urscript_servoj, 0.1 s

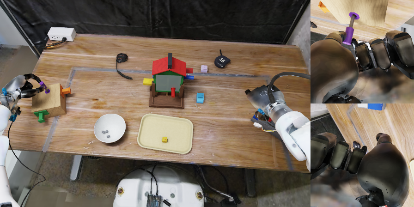R joints -106 -68 40 -148 -55 -12 42, 438 -325 239, 28 -22 -93, -96 -15 -26, 36, tips 3 -135 244, 3 -180 245, 13 -139 144, 30 -147 140, 45 -146 122. L joints 63 33 -29 -84 29 -8 -26, 575 540 133, 52 -45 -73, 69 73 4, 13, tips -36 148 234, -38 171 236, -17 145 149, 0 151 138, 18 158 128. Camera 38 19 900, 52 2 -86, 4 -100 0
servoj([-1.8456, -1.1943, 0.6908, -2.5839, -0.9576, -0.2028, 0.7344]) # right
rq_move(159) # right
set_thumb([0.003, -0.135, 0.244]) # right
set_index([0.003, -0.180, 0.245]) # right
set_middle([0.013, -0.139, 0.144]) # right
set_ring([0.030, -0.147, 0.140]) # right
set_little([0.045, -0.146, 0.122]) # right
servoj([1.1027, 0.5697, -0.5004, -1.4653, 0.4977, -0.1347, -0.4505]) # left
rq_move(220) # left
set_thumb([-0.036, 0.148, 0.234]) # left
set_index([-0.038, 0.171, 0.236]) # left
set_middle([-0.017, 0.145, 0.149]) # left
set_ring([0.000, 0.151, 0.138]) # left
set_little([0.018, 0.158, 0.128]) # left

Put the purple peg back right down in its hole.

rq_move(158) # right
set_index([0.003, -0.180, 0.244]) # right
servoj([1.0971, 0.5698, -0.4909, -1.4365, 0.5045, -0.1509, -0.4341]) # left
rq_move(255) # left
set_thumb([-0.036, 0.147, 0.235]) # left
